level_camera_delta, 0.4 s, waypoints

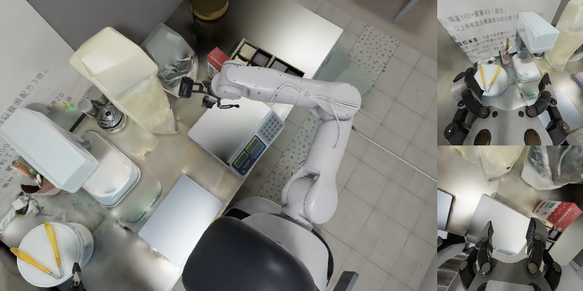R -55 938 401, -39 91 16, 16 -11 98, 73. L -456 783 -202, -61 26 75, 77 0 63, 121. Camera 1214, 0 98 22, 100 0 0

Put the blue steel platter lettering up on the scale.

R449522384503461483486
